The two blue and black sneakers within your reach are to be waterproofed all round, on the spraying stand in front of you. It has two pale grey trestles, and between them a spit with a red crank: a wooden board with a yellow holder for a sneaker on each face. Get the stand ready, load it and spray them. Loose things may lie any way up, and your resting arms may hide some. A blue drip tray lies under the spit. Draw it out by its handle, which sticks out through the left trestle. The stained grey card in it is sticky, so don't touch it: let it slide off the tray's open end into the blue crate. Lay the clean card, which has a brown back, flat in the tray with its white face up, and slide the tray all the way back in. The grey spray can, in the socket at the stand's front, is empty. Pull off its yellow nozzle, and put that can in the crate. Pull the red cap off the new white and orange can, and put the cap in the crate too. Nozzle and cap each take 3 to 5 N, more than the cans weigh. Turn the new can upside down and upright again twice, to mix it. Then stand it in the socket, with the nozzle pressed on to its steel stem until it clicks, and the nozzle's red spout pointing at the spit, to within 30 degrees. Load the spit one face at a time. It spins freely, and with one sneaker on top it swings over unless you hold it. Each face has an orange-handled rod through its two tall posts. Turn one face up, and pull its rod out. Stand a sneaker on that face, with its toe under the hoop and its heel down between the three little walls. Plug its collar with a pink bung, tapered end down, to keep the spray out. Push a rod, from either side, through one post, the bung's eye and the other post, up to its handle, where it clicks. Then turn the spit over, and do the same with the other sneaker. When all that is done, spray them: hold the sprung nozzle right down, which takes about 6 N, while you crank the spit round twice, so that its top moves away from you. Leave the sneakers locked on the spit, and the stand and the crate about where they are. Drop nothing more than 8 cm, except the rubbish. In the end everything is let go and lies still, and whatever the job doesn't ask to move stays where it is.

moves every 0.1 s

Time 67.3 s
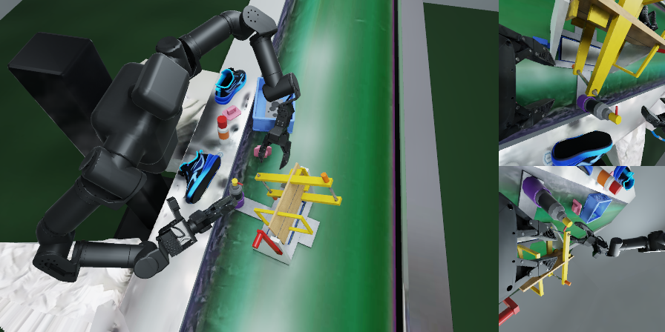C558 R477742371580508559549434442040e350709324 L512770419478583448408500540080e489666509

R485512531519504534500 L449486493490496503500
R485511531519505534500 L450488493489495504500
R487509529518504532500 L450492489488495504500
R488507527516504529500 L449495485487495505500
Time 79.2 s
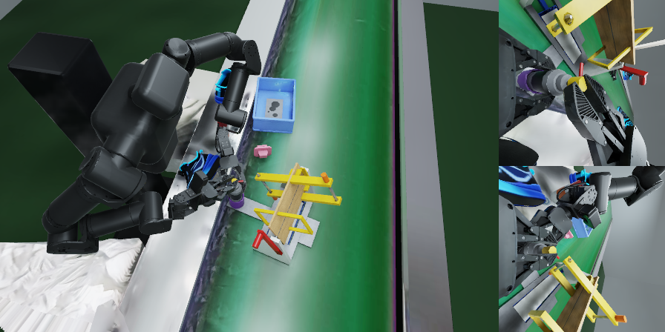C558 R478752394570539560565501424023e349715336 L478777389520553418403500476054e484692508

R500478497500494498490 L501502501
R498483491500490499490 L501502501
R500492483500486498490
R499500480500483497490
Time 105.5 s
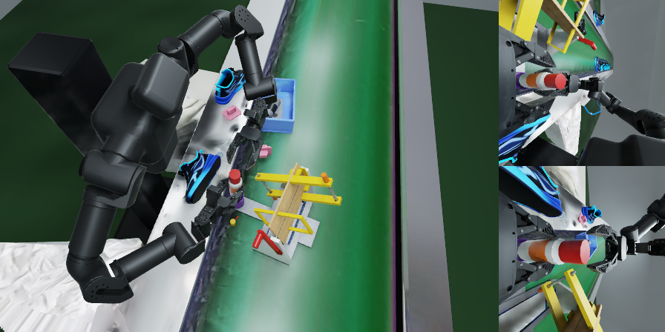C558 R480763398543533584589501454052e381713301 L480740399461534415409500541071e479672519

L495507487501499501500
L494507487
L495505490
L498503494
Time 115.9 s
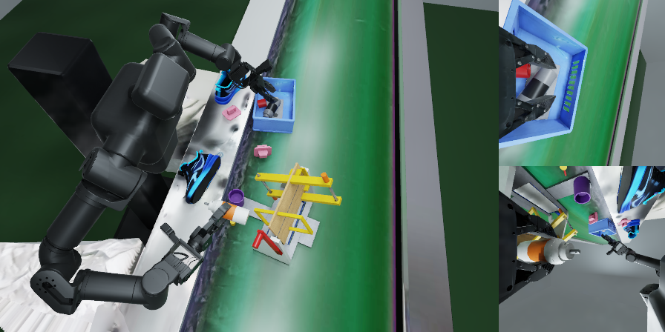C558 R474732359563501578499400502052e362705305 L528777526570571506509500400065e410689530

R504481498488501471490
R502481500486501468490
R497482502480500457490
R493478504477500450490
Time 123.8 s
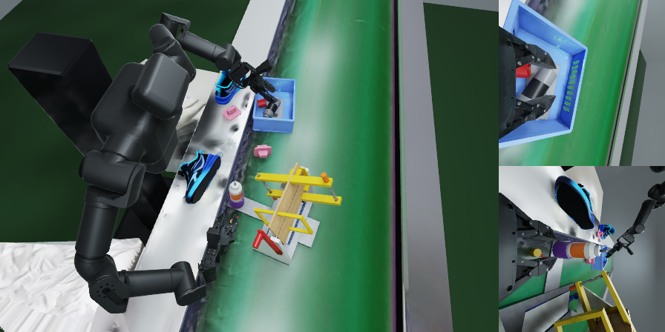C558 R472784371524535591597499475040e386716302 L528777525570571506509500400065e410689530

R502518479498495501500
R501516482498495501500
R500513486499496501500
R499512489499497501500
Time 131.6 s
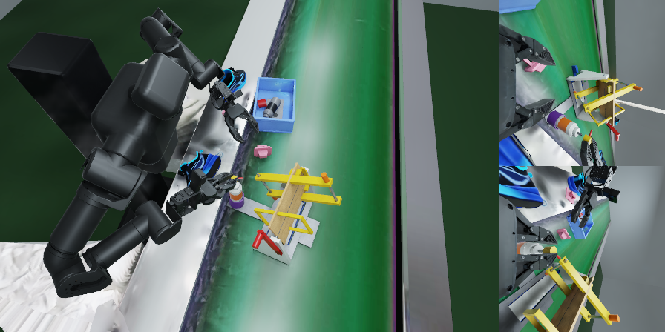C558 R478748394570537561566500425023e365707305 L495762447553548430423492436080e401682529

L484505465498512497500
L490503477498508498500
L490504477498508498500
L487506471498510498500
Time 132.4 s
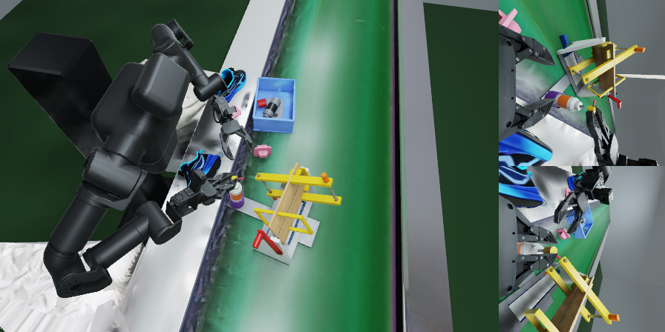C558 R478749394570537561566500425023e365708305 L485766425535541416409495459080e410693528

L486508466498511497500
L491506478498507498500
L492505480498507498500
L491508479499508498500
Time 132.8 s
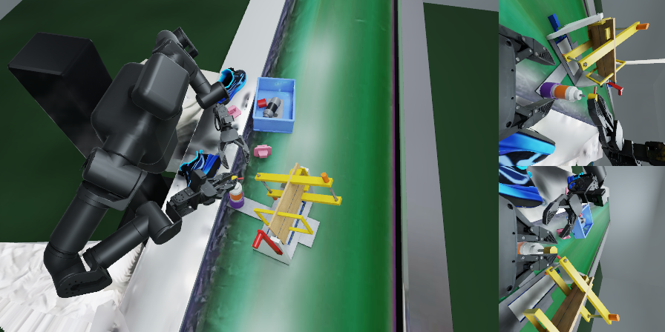C558 R478748394570537561566500425023e365708305 L480769415526538411404497471080e414700526

L492506479499507498500
L494505483499506499500
L494505487499505499500
L497503492
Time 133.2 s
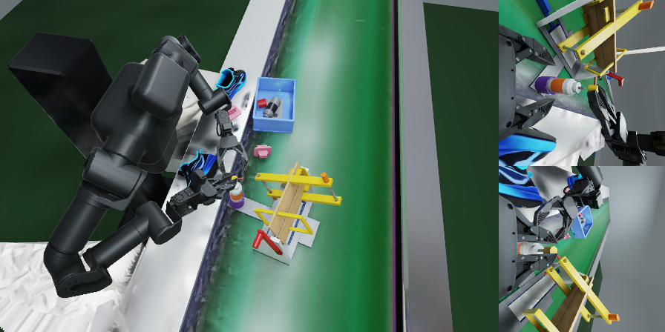C558 R478748394570537561566500425023e365708305 L478770409520536409402499478080e416705523

L497502493499502500500
L497503493499502500500
L497503494500502499500
L497502495
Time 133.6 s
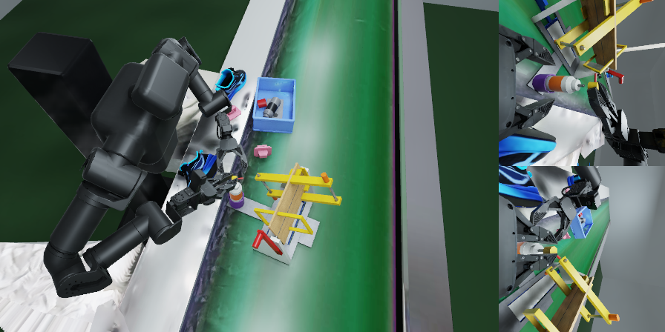C558 R478748394570537561566500425023e365708305 L477771406518536408402499480080e417707522

L497502495500502500500
Re504498496 L497502495500503500500
Re504498496 L498503495
L499503496
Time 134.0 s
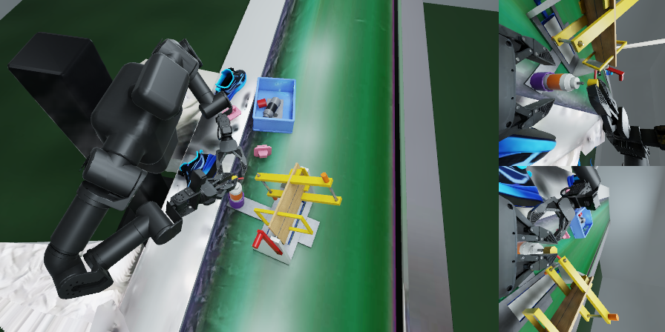C558 R478748394570536561566500425023e366707304 L476771404516535408401500483080e417709521

L499502498
hold
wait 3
R499504500499500501490
R499508501
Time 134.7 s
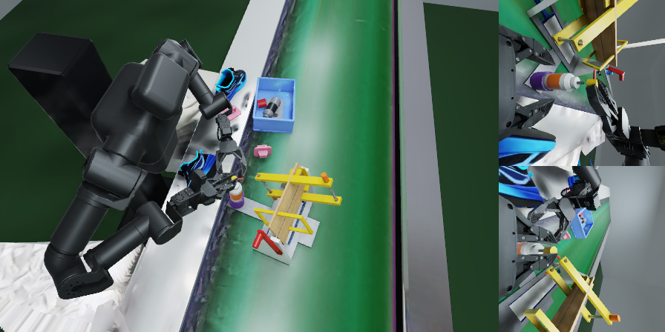C558 R478750394570537561566500425023e366707304 L476772404516535408401500483080e417709521

R500510501
R500509501
R500505500
R500504500
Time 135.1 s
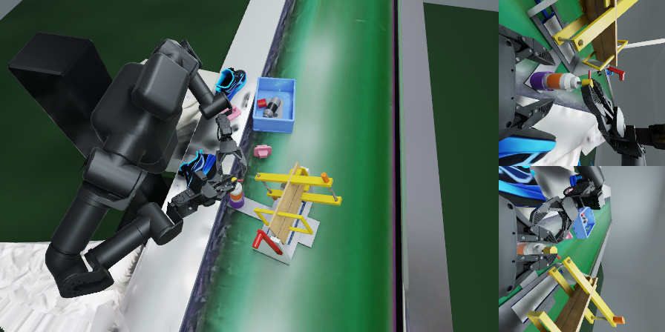C558 R478752395570538561566500425023e366708305 L476772404516535408401500483080e417709521

R500505500
R500506500
R500506500
R500508500
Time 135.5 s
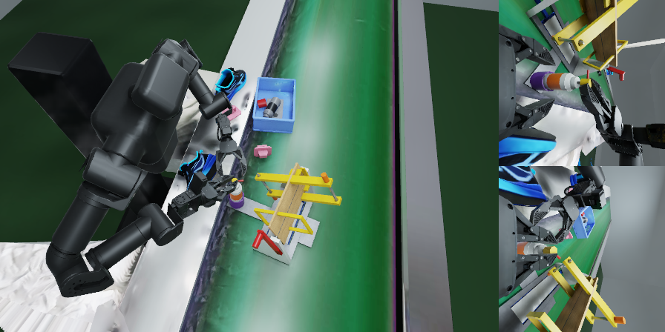C558 R478754395570537561566500425023e366709305 L476772404516535408401500483080e417709521

R499508500
R499504500
R499503500
R499503500
R499503500
R499503500
R499503500
R499503499
R499503499
R499502500
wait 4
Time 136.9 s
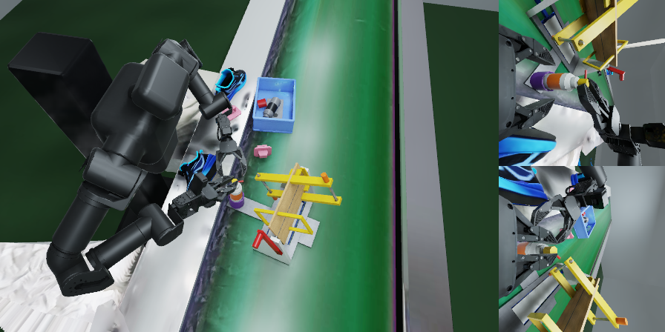C558 R478755395570537561566500425023e366709306 L476772404516535408401500483080e417709521

R500501500 L502504490499501500500
L504508479
R500500500499500500514 L506509472
R500500500499500500514 L506509470
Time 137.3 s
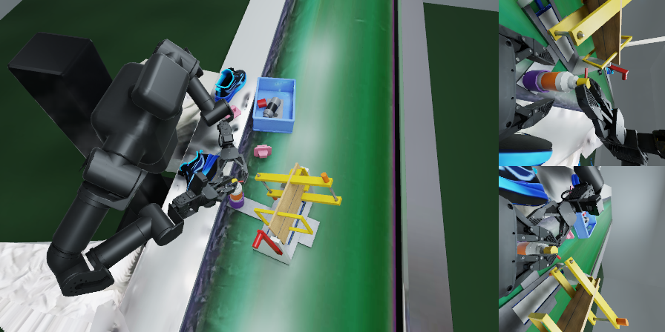C558 R478756395570538561566500425027e366709306 L477776396515535408401499484080e418716515

R500499500500500500512 L505507474
R502495500501500499506 L504505479
R495492494 L503502489499500499486
R489489489 L501500496499500500486
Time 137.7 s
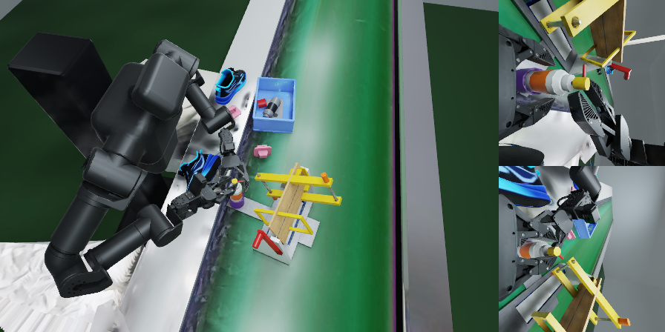C558 R476756393569539561566500425036e365707304 L478778389515534407401500484073e419721510

R488489489 L500500500500500500489
R490490491 L500499500500500500460
R492491493 L500499500500500500460
R494491494 L500499499500500500460
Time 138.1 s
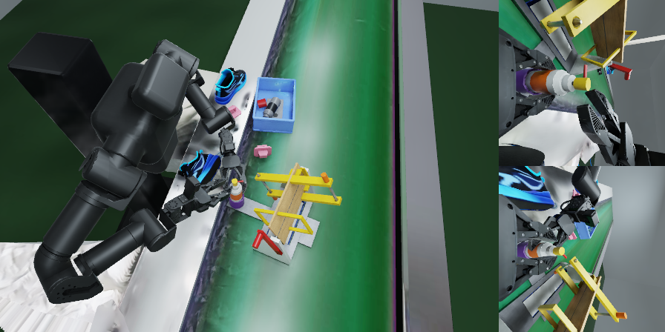C558 R472754389569539561566500425036e363700299 L478778389515535407401500484053e419721510

R496492496 L500499499500500500460
R497492497 L500499500500500500460
R497492497 L500499500500500500460
R499493498
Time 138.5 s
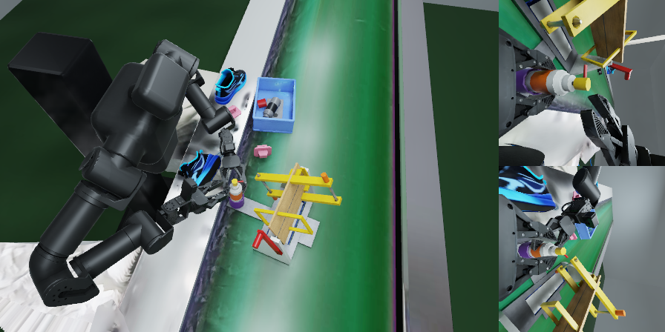C558 R470753388569539561566500425036e363696297 L478778389515535407401500484053e419721510

R500494500
R502494501
R502494501 L499498500499505500490
R502494501 L498499500499511500490
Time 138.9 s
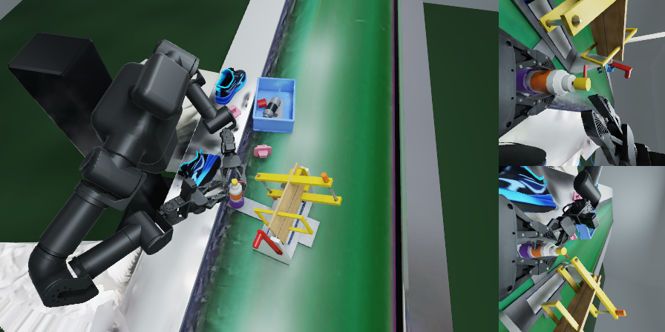C558 R469753388569539561566500425036e363695297 L478778389510535407401499489053e421722510

R502494501 L498499500500515499490
R502494501 L498499499500517499490
R502494501 L498499499500517500490
R502496501 L498499500499517500490
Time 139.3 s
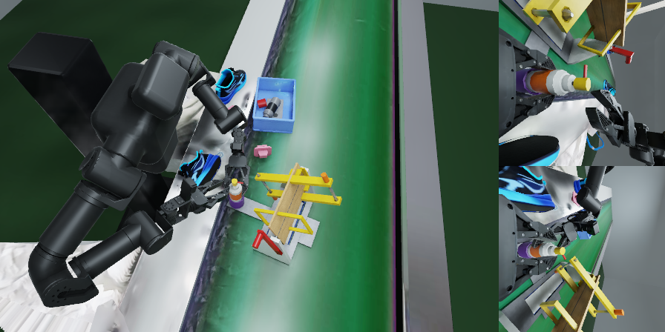C558 R470752388569538561566500425036e363695297 L477778389488535407401500513053e431724508

R501498500 L498499500499517500490
L498499499500517500490
L498499499500515500490
L499499499499513500490
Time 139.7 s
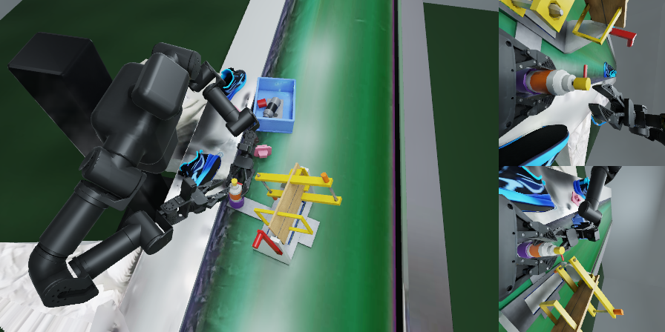C558 R470751388570538561566500425036e363695297 L475778390467535412406500535053e441726504

L500499499499507500490
hold
hold
hold
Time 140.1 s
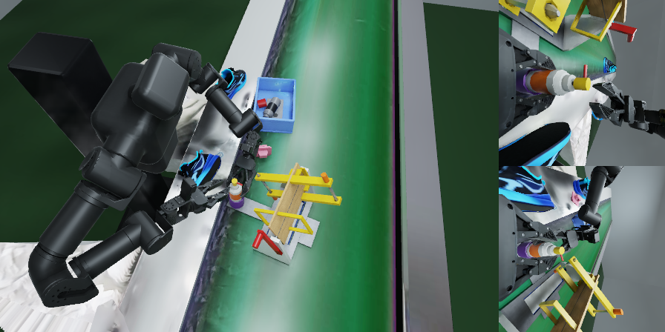C558 R470751388570538561566500425036e364694296 L475778390464535414408500539053e443726503

R503497492497499498507 L500499499500500500524
R506494483494499497507 L500499499500500500524
R510488470490497495505 L500499499500500500521
R511485462487496493500 L500499500499500500509
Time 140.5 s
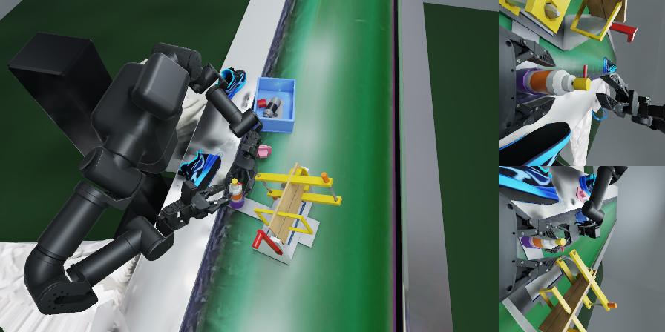C558 R473748378571540558567489427042e367687291 L475778389463535414408500539075e443726503

R513484456484495492500 L504495510
R511485456483494493500 L509491522
R512484452483494492500 L511485535501498503500
R516484446483497491500 L509479540501497506500
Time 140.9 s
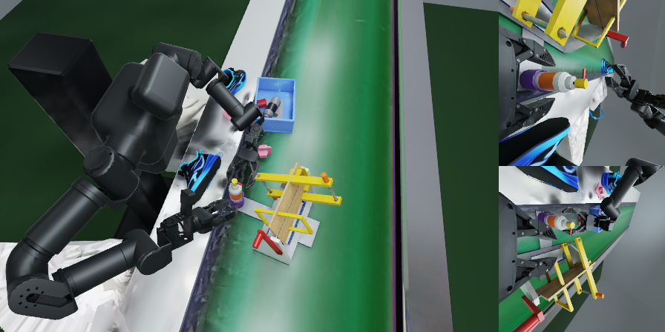C558 R478741361570546555571465439042e363675289 L479772399464532413407497537076e443721509

R517484447483497491500 L495471538503495517464
R517482448484497491500 L482463532503492528464
R517482448484497491500 L483458527503490533472
R517482447483497491500 L492458525503489535490
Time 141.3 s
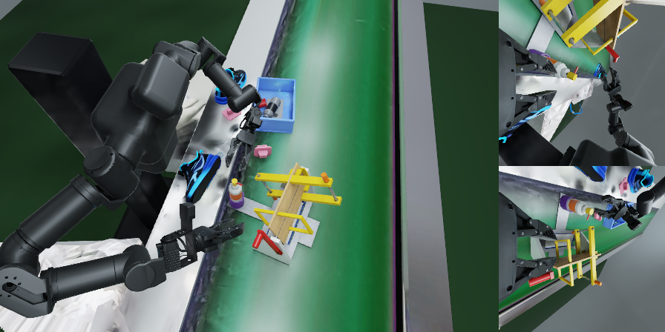C558 R484735341572549549569444454042e357674294 L475756411464520409413457525042e441708522

R516482451484497492500 L506458521503490534500e499472519
R515484455486497492500 L516460518503491533500e504479512
R512488466489498494500 L529460514503490531500
R509492474492499496500 L536463512503491529500
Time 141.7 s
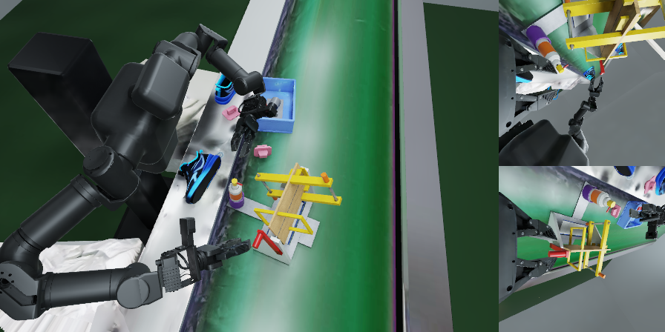C558 R488729326575551543565431467042e357675294 L482739417471506404443419512041e444700527

R505494488496499498500 L544466509503492526500
R502498494 L549468507503492524500
L551470504503492522500
L552472503502493521500
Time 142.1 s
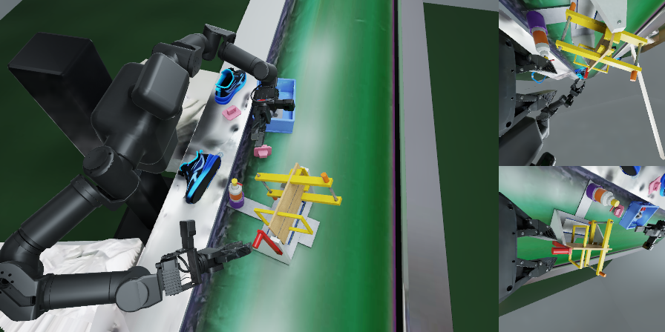C558 R489728324575551542564430469042e357675294 L501726419481501402476403503041e454699525

L550475501501494519500
L549477500501494516500
L537483500501495512500
L526488500501497508500
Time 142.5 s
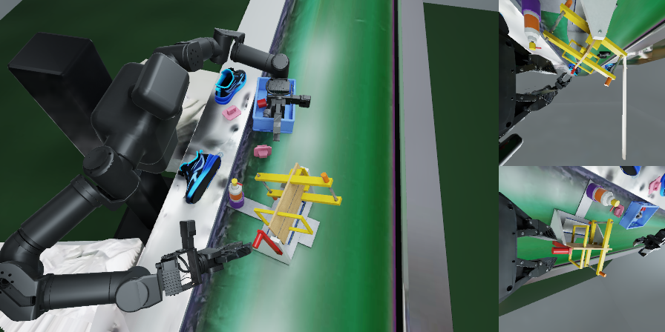C558 R489728323575551542564430469042e357675294 L518717419488499401498400501041e465699519

L512496500501499504500
L504499500
hold
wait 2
R507505505
